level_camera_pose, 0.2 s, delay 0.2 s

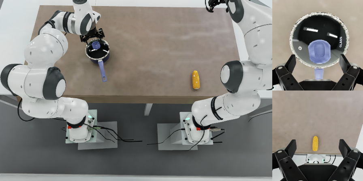R 451 760 727, -2 100 -3, 100 2 1, 87. L -270 1002 694, -1 100 -1, 96 1 26, 88. Camera 1171, 1 94 33, 100 -1 0
R613690432498600497600502501087 L433751424499600499596501526088

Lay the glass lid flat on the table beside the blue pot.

L433750423500600500596500528088
